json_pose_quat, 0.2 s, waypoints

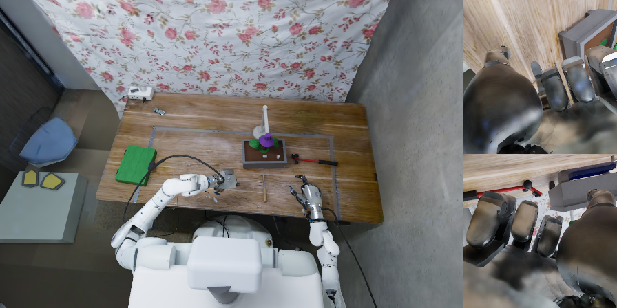R 434 -307 76, 63 72 -28, -76 51 -41, 48, tips 27 -130 248, 26 -191 248, 29 -143 144, 51 -139 138, 63 -148 117. L 392 23 116, 31 12 -94, 48 -87 5, 39, tips -47 145 230, -44 194 230, -14 157 133, 6 159 130, 24 168 117. Camera -83 -30 1392, 45 3 -89, 4 -100 -1
{"right": {"position": [0.434, -0.307, 0.076], "rotation": [0.588, -0.480, 0.639, 0.123], "gripper": 0.048, "thumb": [0.027, -0.130, 0.248], "index": [0.026, -0.191, 0.248], "middle": [0.029, -0.143, 0.144], "ring": [0.051, -0.139, 0.138], "little": [0.063, -0.148, 0.117]}, "left": {"position": [0.392, 0.023, 0.116], "rotation": [0.017, -0.954, -0.250, -0.166], "gripper": 0.039, "thumb": [-0.047, 0.145, 0.230], "index": [-0.044, 0.194, 0.230], "middle": [-0.014, 0.157, 0.133], "ring": [0.006, 0.159, 0.130], "little": [0.024, 0.168, 0.117]}}

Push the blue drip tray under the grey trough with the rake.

{"right": {"rotation": [0.589, -0.479, 0.640, 0.123], "gripper": 0.047, "little": [0.063, -0.149, 0.117]}, "left": {"position": [0.393, 0.022, 0.119], "rotation": [0.014, -0.953, -0.251, -0.168], "gripper": 0.042}}
